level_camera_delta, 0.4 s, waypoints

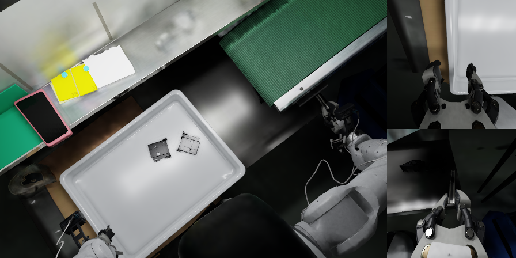R 502 1274 389, -47 29 84, 88 1 48, 16. L -303 1190 -81, -16 97 20, 78 0 63, 58. Camera 1305, 0 97 23, 100 0 0

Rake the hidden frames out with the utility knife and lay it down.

R444500553502494500484 L500500500500500500501
